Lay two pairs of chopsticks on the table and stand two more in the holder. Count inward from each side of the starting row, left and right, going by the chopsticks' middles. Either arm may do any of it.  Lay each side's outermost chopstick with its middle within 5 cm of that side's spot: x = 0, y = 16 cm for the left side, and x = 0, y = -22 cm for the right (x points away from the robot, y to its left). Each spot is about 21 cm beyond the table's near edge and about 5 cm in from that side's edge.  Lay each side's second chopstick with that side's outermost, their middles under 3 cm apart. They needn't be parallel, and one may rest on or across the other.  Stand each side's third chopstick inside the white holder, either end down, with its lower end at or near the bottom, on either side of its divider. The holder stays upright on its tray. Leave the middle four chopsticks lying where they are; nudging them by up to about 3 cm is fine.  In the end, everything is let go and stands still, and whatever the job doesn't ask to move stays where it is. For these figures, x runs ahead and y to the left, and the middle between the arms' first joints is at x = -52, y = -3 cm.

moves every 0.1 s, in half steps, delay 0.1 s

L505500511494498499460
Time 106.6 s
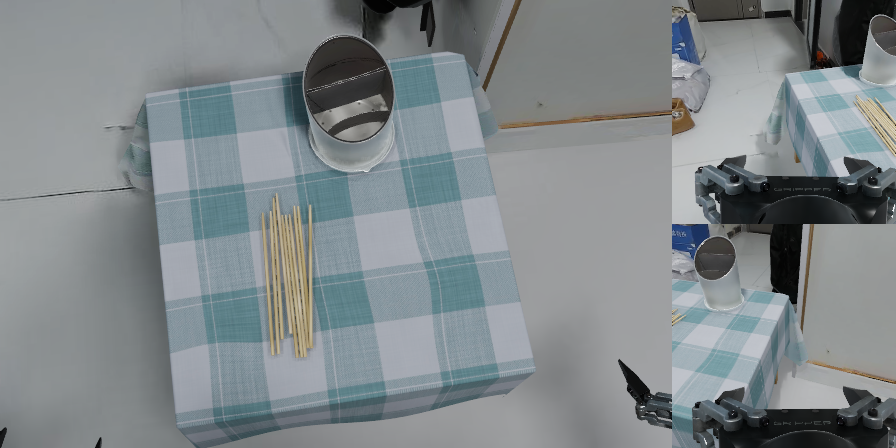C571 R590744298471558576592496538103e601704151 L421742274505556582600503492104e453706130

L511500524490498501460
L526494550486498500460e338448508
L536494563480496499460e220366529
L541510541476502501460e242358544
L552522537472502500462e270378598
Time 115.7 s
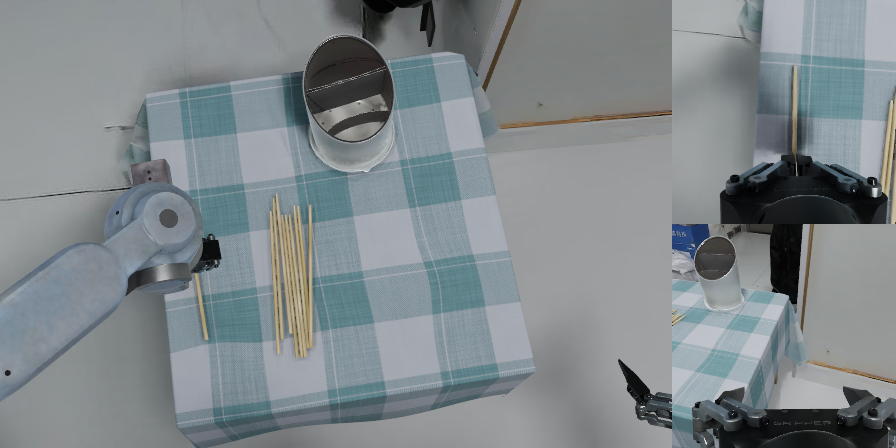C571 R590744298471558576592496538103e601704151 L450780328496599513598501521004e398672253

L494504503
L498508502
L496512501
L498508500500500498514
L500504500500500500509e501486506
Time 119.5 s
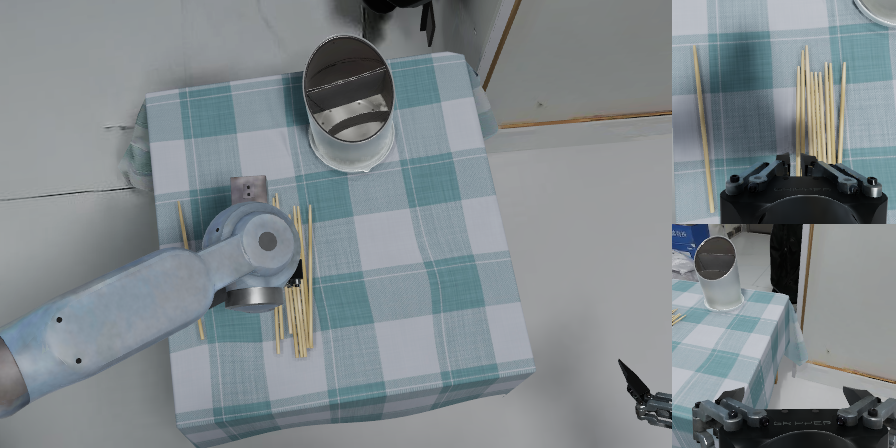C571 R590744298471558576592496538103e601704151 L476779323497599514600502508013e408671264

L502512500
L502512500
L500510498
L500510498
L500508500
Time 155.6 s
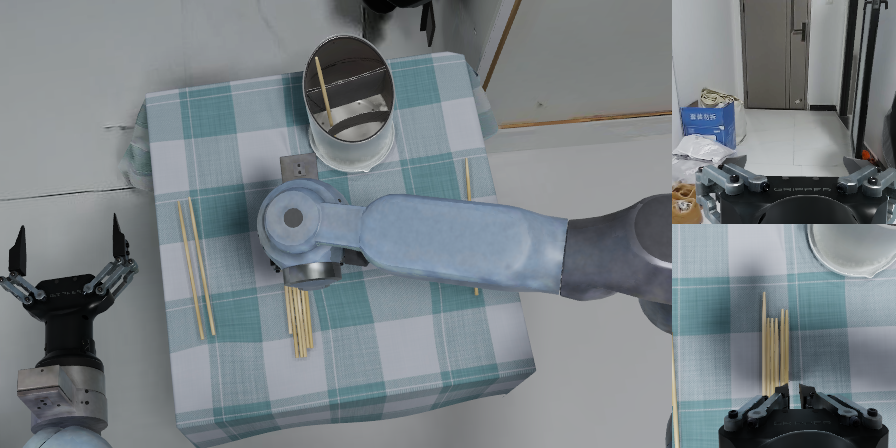C571 R490777328499599516599499512012e577681299 L421731332483518597599501517103e382681194

R499510496
R498506498
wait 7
R500504498
R500508498
R500510498
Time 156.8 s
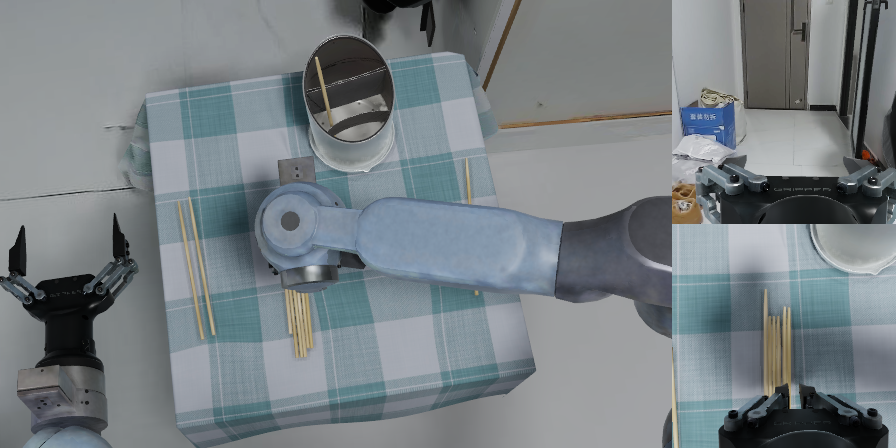C571 R489779327499599515599499512012e576682299 L421731332483518597599501517103e382681194

R500508498
R500508500
R500508500
R502506500
R500506500
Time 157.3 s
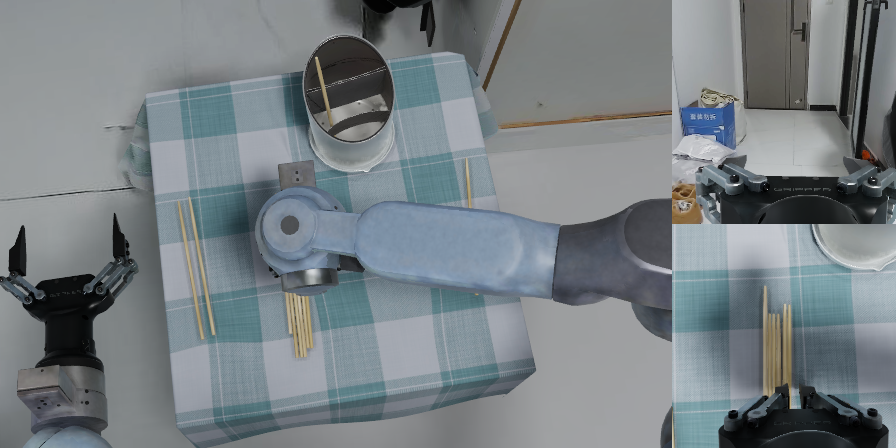C571 R489781327499599515599499512012e576683298 L421731332483518597599501517103e382681194

R500506500
R500506500
hold
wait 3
R500500500500500500495
R498500500500500500495
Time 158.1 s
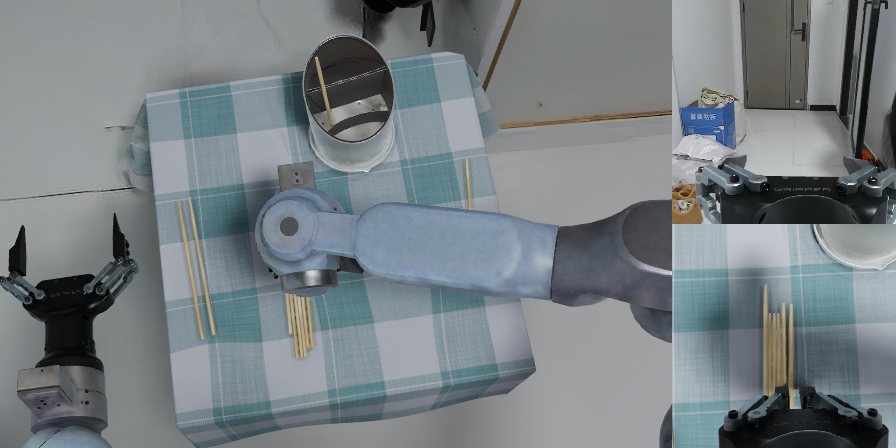C571 R489781327499599515599499512010e576684298 L421731332483518597599501517103e382681194

R498500500500500500493
R498500500500500500495
R500492500
R500484498
R500468500
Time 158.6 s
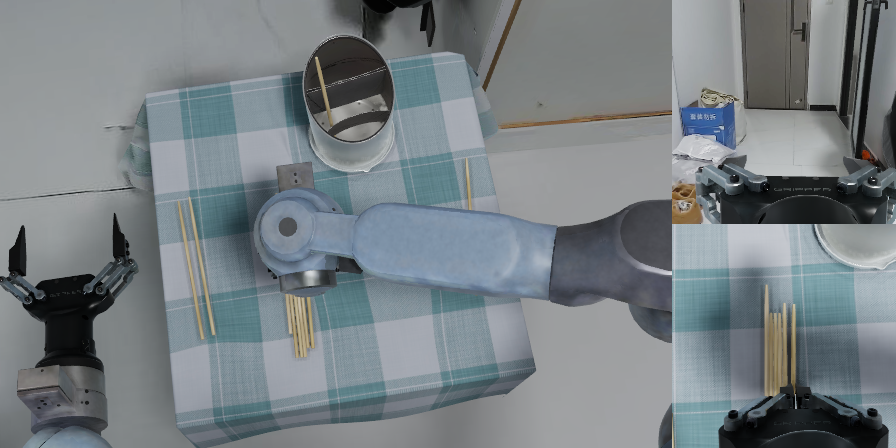C571 R489781326500599515599499513003e575683298 L421731332483518597599501517103e382681194

R501456504500502500504
R499468506
R499486504
hold
hold
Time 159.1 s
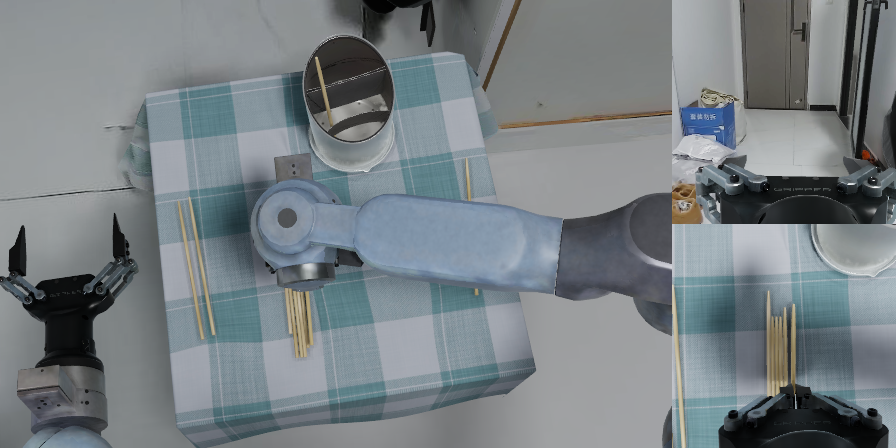C571 R489776327500599515599499512003e577681299 L421731332483518597599501517103e382681194

hold
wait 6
R515496506
R531492510
R552490519500502500500
R560488520
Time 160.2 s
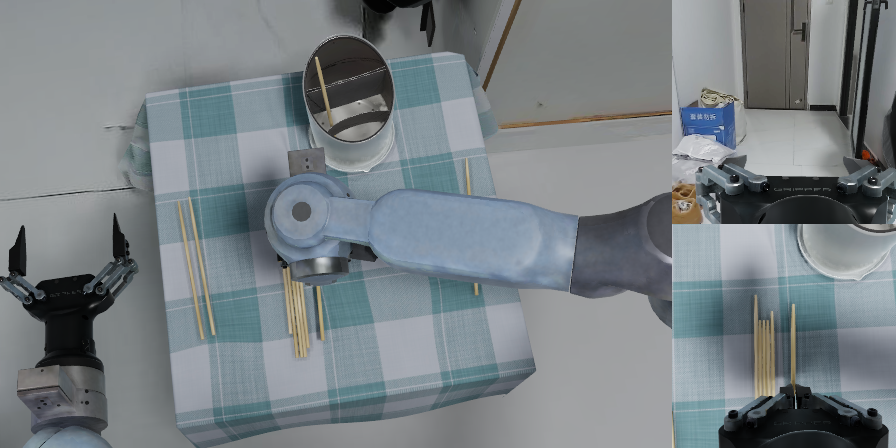C571 R495774329500599515599498511004e582680299 L421731332483518597599501517103e382681194

R560488522500502500500
R558492521
R560498520500502502500
R566500522
R564500522500502500500
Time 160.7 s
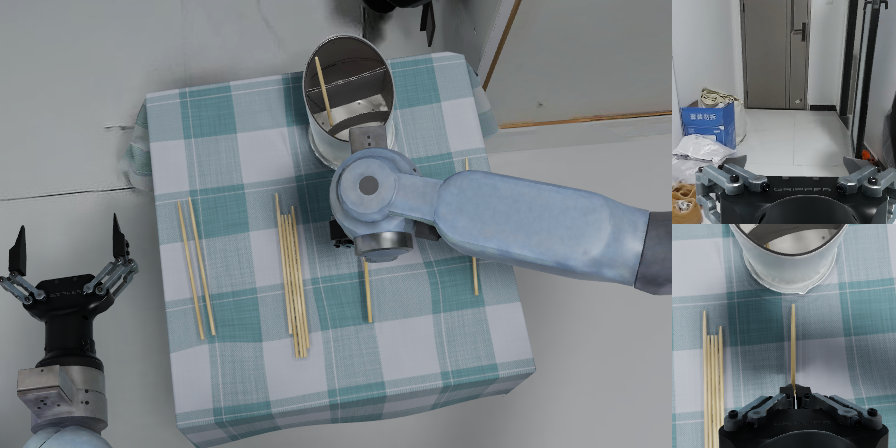C571 R512773335500599515600499508004e595677296 L421731332483518597599501517103e382681194

R564500522
R564502522500502500500
R564510522
R566516522500502500500
R564520520
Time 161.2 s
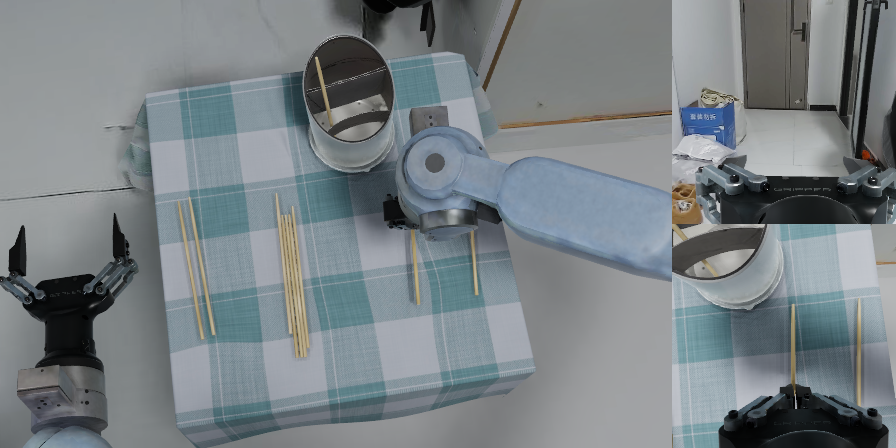C571 R528773341500599516600499506004e606675292 L421731332483518597599501517103e382681194

R543516511500504500500
R531518506
R529518508
R533520506
R528516505
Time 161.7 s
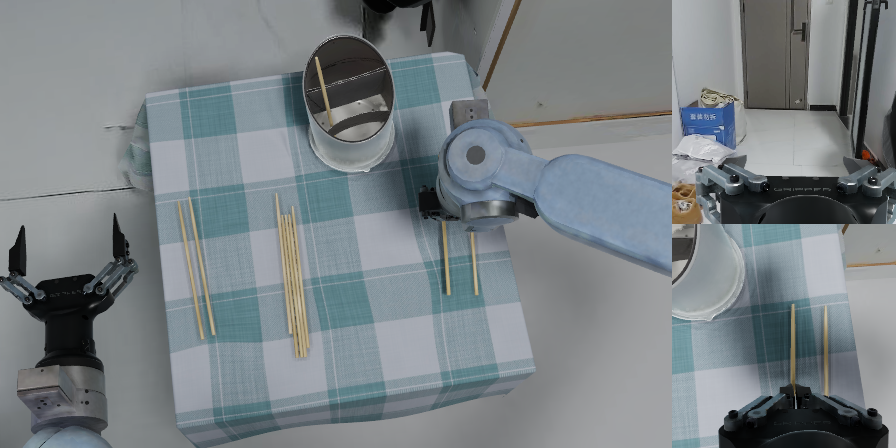C571 R536776344500599516600499504004e611675289 L421731332483518597599501517103e382681194

R522516503
R520514504
R516512502
R512508500
R508512499e495492505
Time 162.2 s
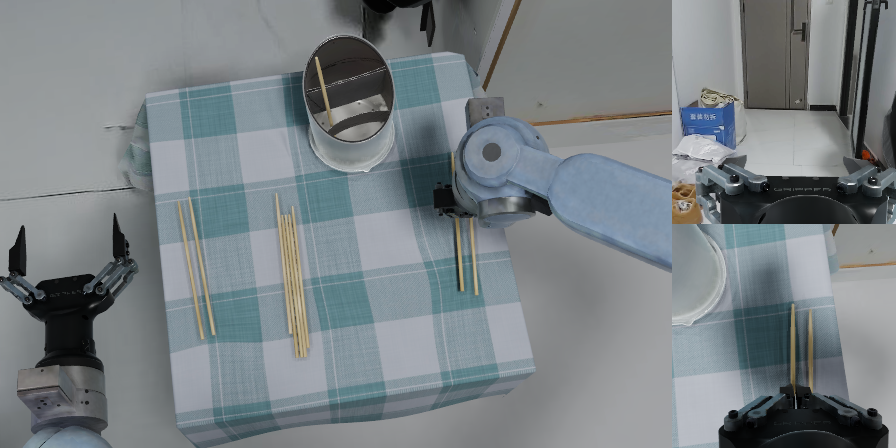C571 R541778346500599516600499504004e613675288 L421731332483518597599501517103e382681194

R506516499e493492505
R506514501
R500510500
R500508500498500498514
R500506498498500498508
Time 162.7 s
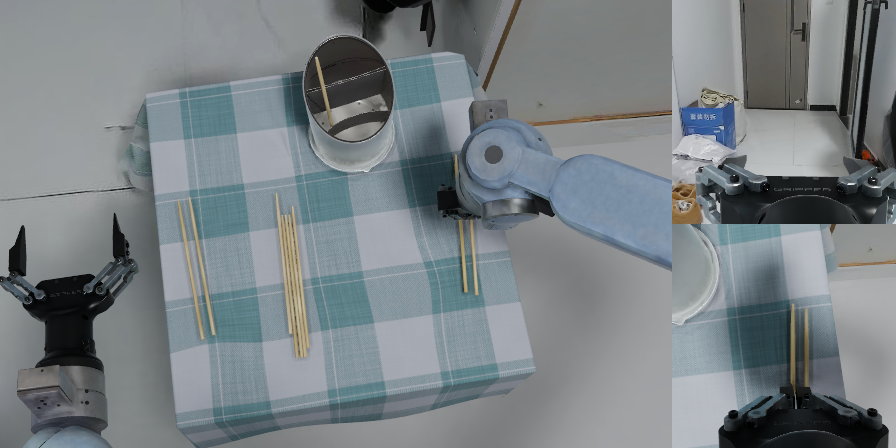C571 R542780346500599515600499504006e613674289 L421731332483518597599501517103e382681194

R500504498500500500505
R500504498
R500504498
R499504496
R499504496
R501504496
R500504498
R500504498
R500504498
R500504498
R500504498
R500504498
R500504498
hold
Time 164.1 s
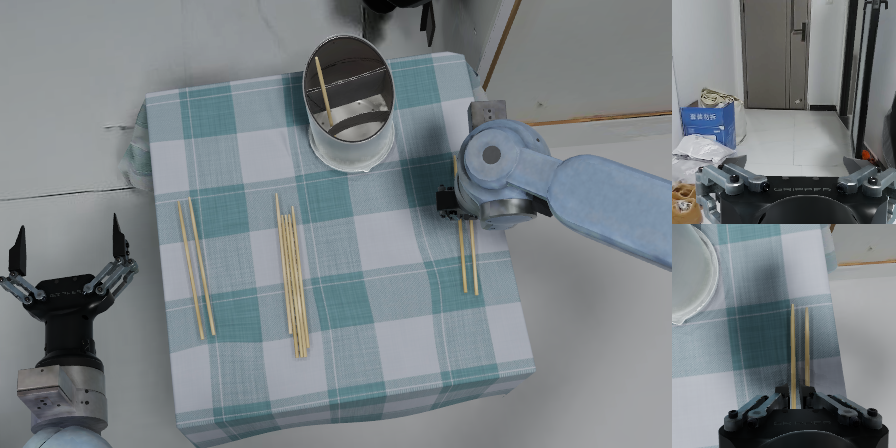C571 R542781346500599516600499504012e613674289 L421731332483518597599501517103e382681194

hold
hold
R498490500
R498480500
R472466498
R450458496500498500500
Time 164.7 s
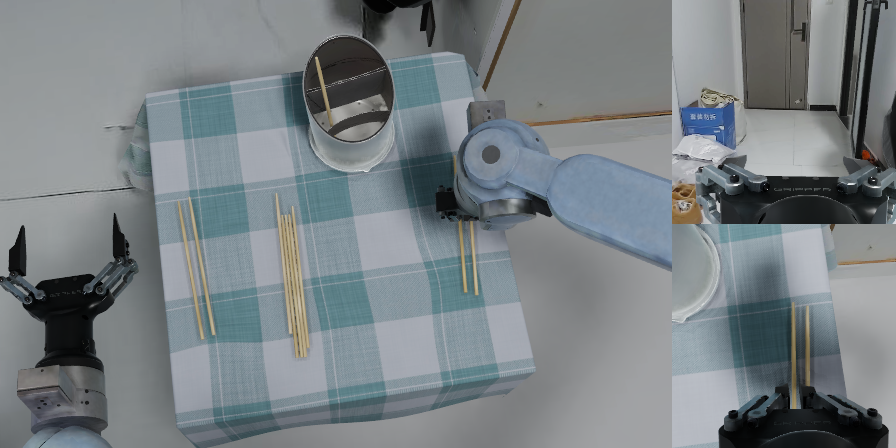C571 R541779345501599515600498503012e612673289 L421731332483518597599501517103e382681194

R426468495
R424482494502496500500
R434492494500496500500
R436492494500496500500
R434494498
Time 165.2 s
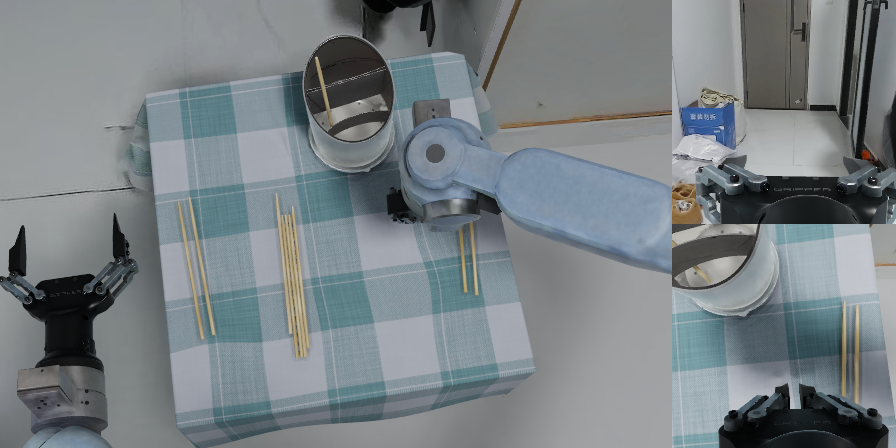C571 R523775342501599515600498507012e601674295 L421731332483518597599501517103e382681194

R434494496502498502500
R436496496500496502500
R436498494
R435500492500496500500e446520509
R436504494e447524505
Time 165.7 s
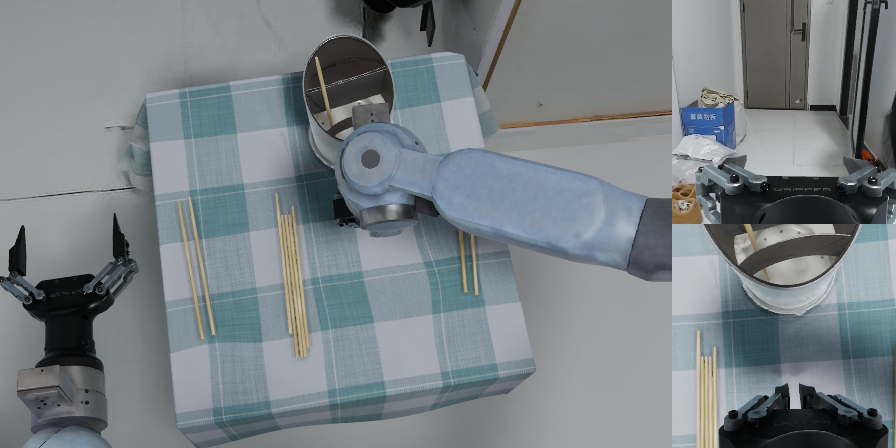C571 R506774341499599515599499511012e588676298 L421731332483518597599501517103e382681194

R438508492500498500500
R442504493
R466502500
R474504501500500500500
R474506499
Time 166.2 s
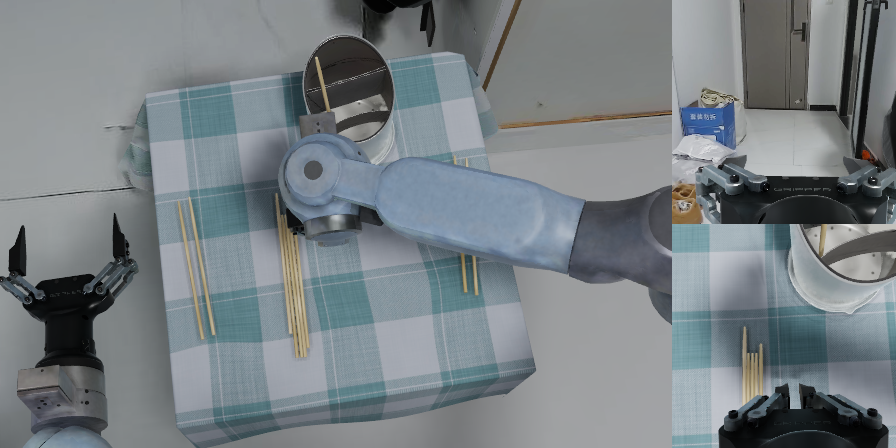C571 R494776339499599515599499512012e578679299 L421731332483518597599501517103e382681194

R472506496
R478504499
R484502500
R488502500
R490502499500498500500
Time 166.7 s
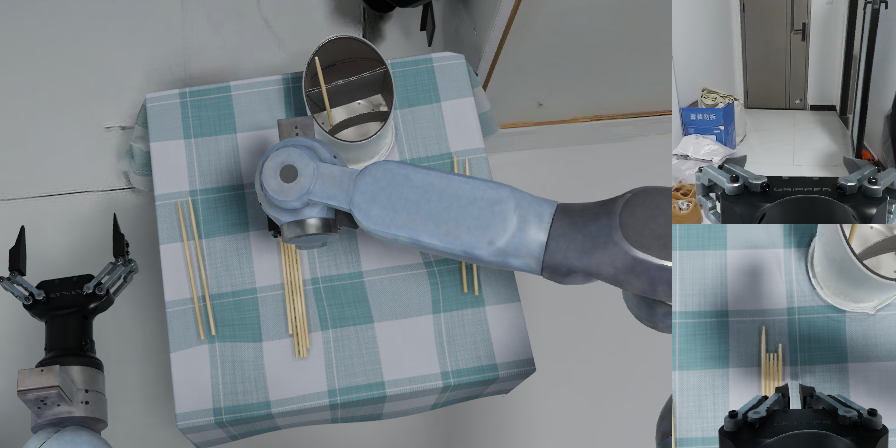C571 R489777338499599515599499513012e573680299 L421731332483518597599501517103e382681194

R490502499
R492502499
R494506499
R496508499
R498506498
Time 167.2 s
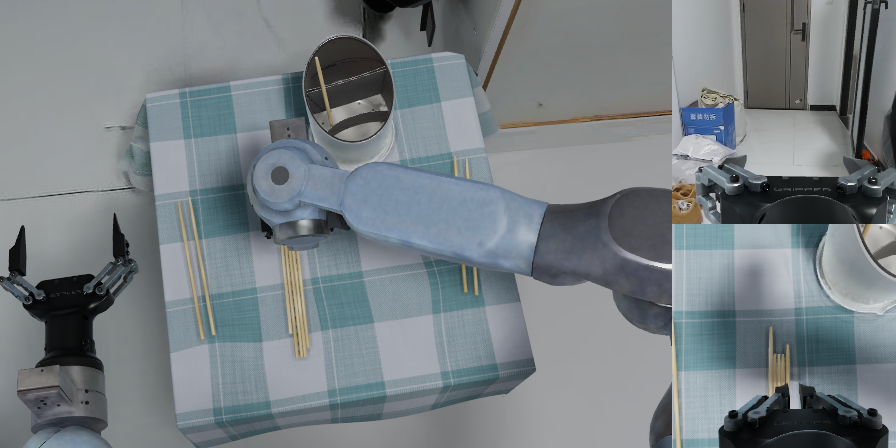C571 R486778338499599515599499513012e571681299 L421731332483518597599501517103e382681194

hold
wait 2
R500504502
R502508502500496500500
R502510500
R500510500
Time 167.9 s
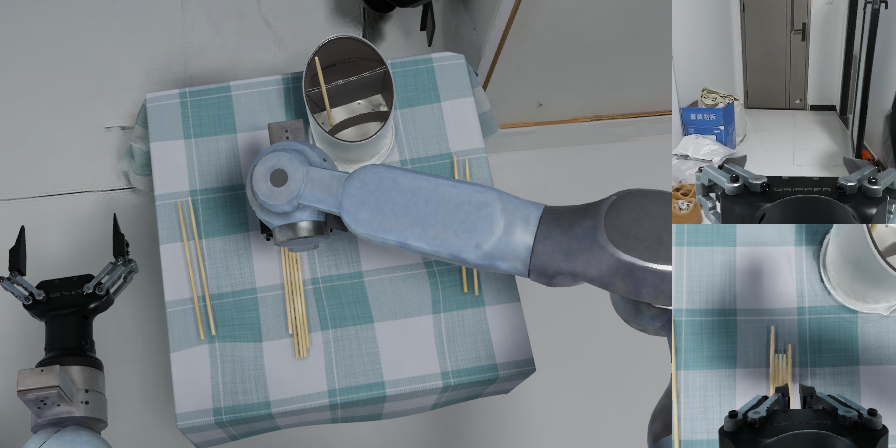C571 R486779338498599515599499515012e571681299 L421731332483518597599501517103e382681194

R502508500
R500508500
R500506500
R500506500
R498506500
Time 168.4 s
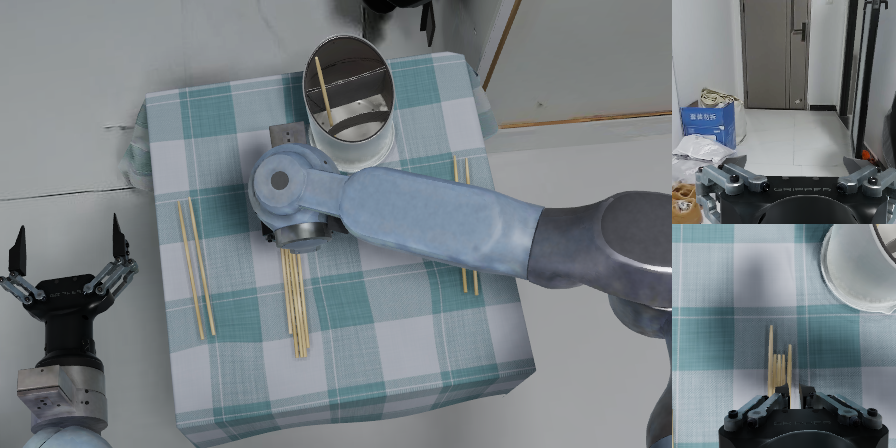C571 R487781339499599515599499515012e570682299 L421731332483518597599501517103e382681194

R498506498
hold
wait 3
R498500498500500498495
R496500498500500498495
R496500499500500500494
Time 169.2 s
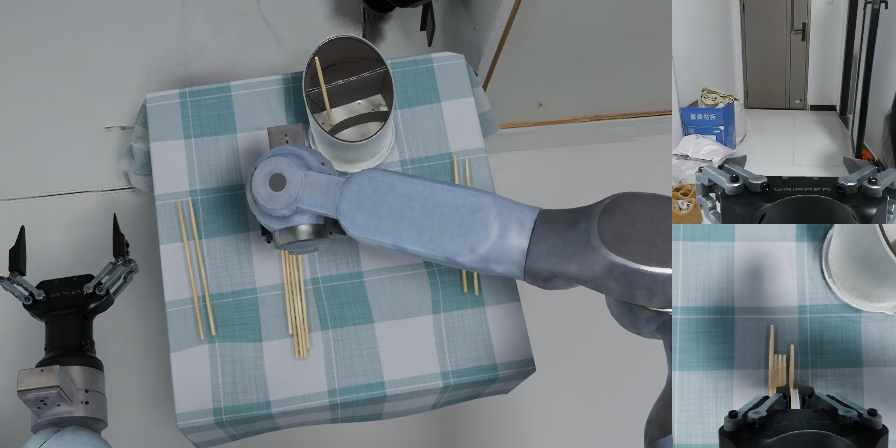C571 R486781338499599515599499515008e570682299 L421731332483518597599501517103e382681194

R500500502500502500495
R502490502
R502482502
R502466502
R499454506500500502504
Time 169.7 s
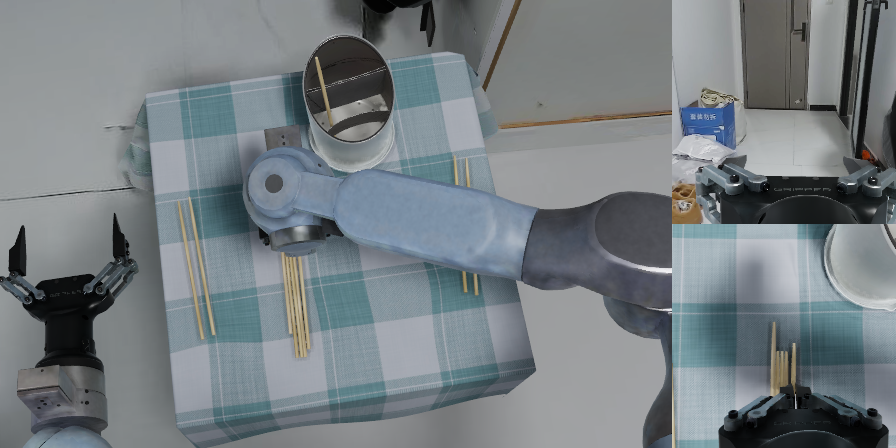C571 R486780338500599515599498515003e569682299 L421731332483518597599501517103e382681194

R497466506
R499484506
R502494502
R501494504
R501494504
R501494504
R501494504
R501494504
R501496504
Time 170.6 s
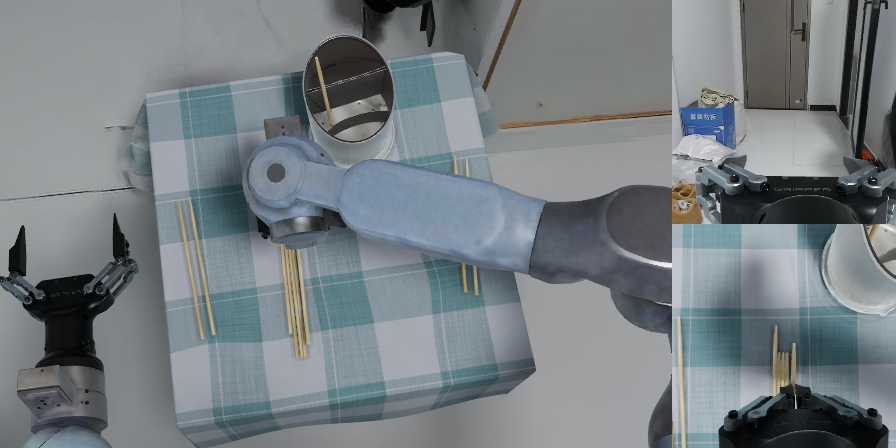C571 R486776338499599515599499515003e571679300 L421731332483518597599501517103e382681194

hold
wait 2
R500484500508500503500
R500468500514498504500
R496434498523492511500
R492406497532488514500
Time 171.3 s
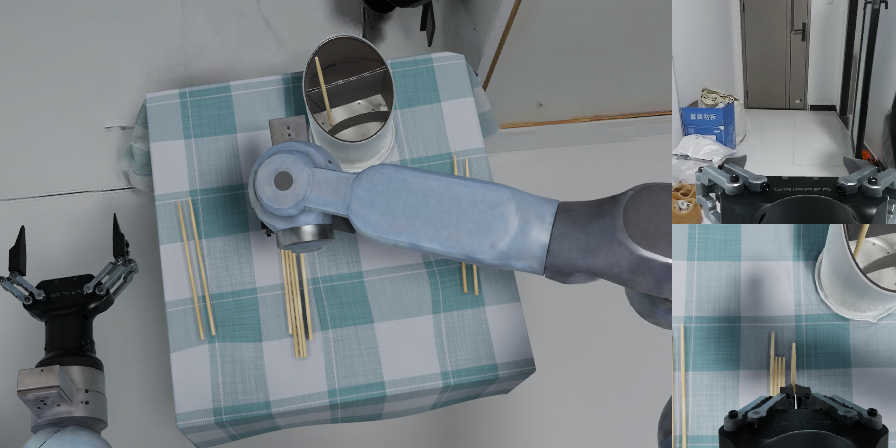C571 R487769340495597524599501516003e577677300 L421731332483518597599501517103e382681194

R496390499534488516500
R493388495534486516500
R503388510536488517500
R504388513534488516500
R511388526534488516500
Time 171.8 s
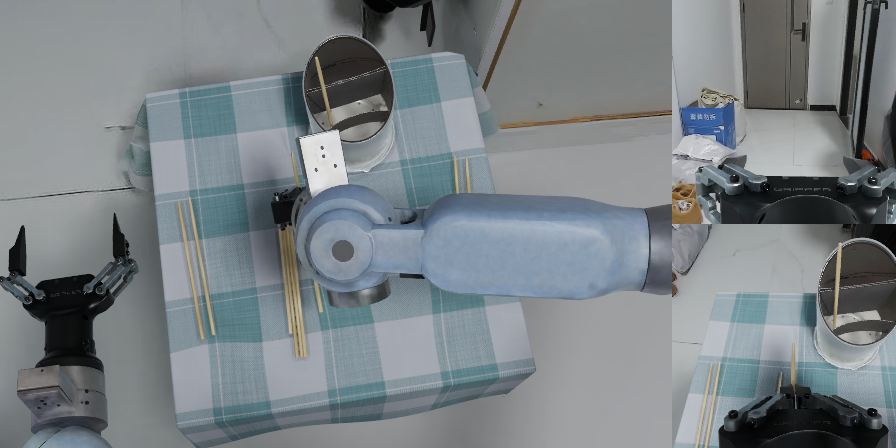C571 R488741344480583553596507526003e594668298 L421731332483518597599501517103e382681194

R514390534536488517500
R523402543534488516500e574496469
R524412547534488516500e575506463
R530428550532490516500
R528438548532490516500
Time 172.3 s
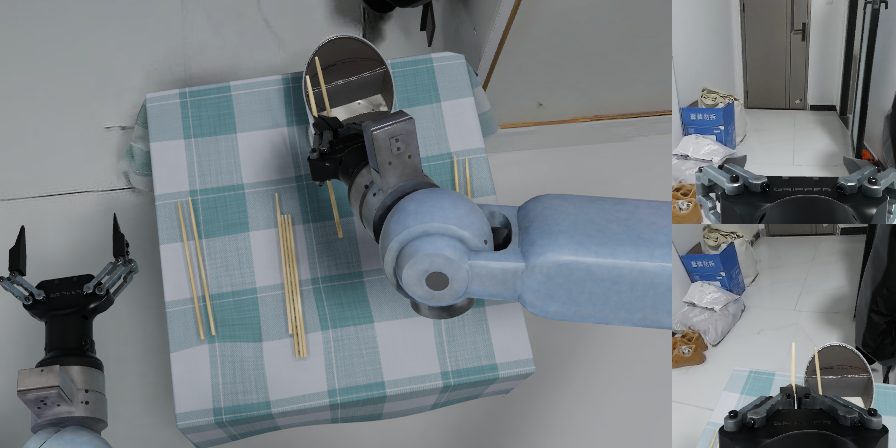C571 R494715357463557573592510539003e612665291 L421731332483518597599501517103e382681194

R532450552534490516500
R532464550532490514500
R534478551530492514500
R532486550529492514500e532532468
R524502535517496508500e521530476
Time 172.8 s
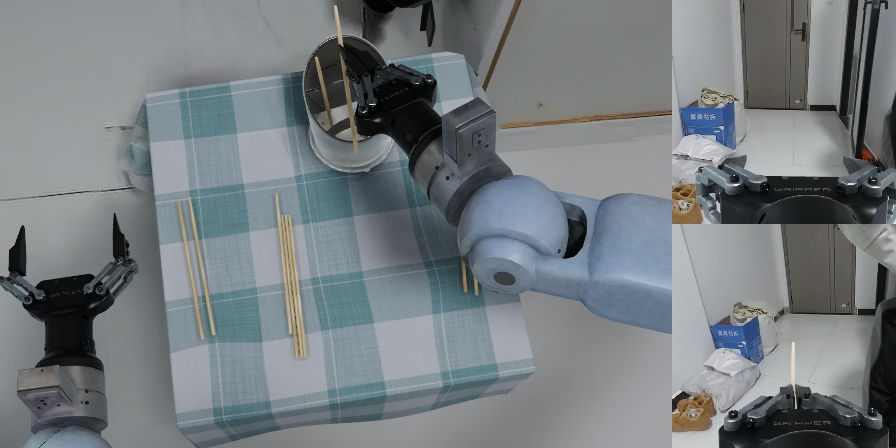C571 R500704370450529582587509549003e623666283 L421731332483518597599501517103e382681194

R522506531517498508500
R513496528521494511500
R521512527515496506500
R514508520512496503500
R510506515513496506500
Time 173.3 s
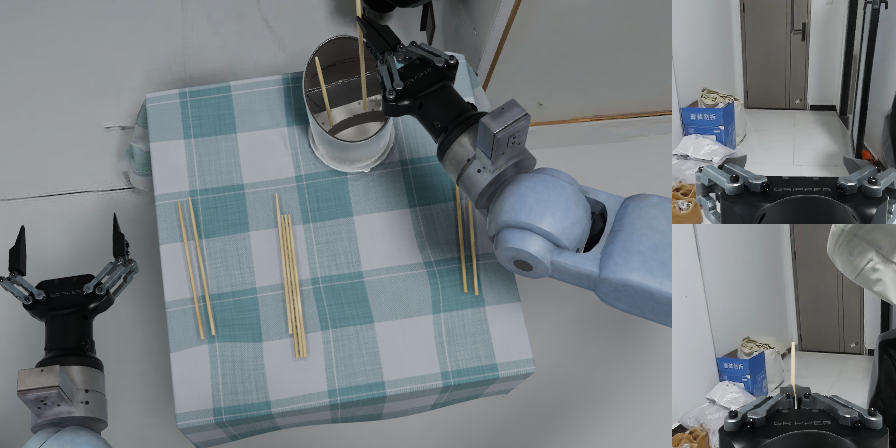C571 R505703378445511583584506554003e627672279 L421731332483518597599501517103e382681194

R510506513515496508500
R509514511511498505500
R505510509510498503500
R501506506509496505500
R503506508511496505500e497524496
